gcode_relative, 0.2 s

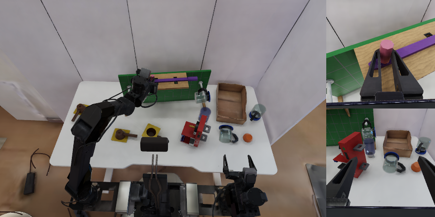R 120 -330 217, 100 -1 -2, -1 -100 0, 97. L 496 44 281, 92 -29 -27, -30 -95 -1, 18. Camera -170 -31 992, 57 2 -82, 3 -100 0

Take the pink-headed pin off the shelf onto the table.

T2 G91 G1 X-0.3 Y-0.2 Z4.7 A0.0 B0.0 C0.0 S0.0
